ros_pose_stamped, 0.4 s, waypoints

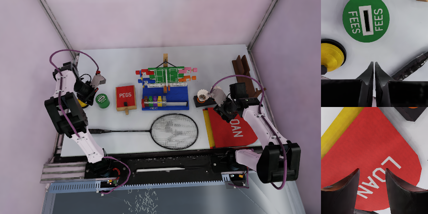R 231 -294 83, 39 16 -91, 70 -69 18, 40. L 333 392 87, 11 -29 -95, -74 -66 12, 0. Camera -184 38 978, 47 -1 -88, -4 -100 -2
right_pose: {position: {x: 0.2308, y: -0.2938, z: 0.0834}, orientation: {x: 0.894, y: 0.393, z: 0.216, w: 0.005}}
right_gripper: {position: 0.0404}
left_pose: {position: {x: 0.3332, y: 0.3924, z: 0.0872}, orientation: {x: 0.905, y: -0.396, z: 0.107, w: 0.112}}
left_gripper: {position: 0.0000}

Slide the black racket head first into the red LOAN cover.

right_pose: {position: {x: 0.2074, y: -0.4398, z: 0.0823}, orientation: {x: 0.864, y: 0.503, z: 0.013, w: -0.003}}
right_gripper: {position: 0.0400}
left_pose: {position: {x: 0.2511, y: 0.2681, z: 0.0893}, orientation: {x: 0.757, y: -0.586, z: 0.209, w: 0.198}}
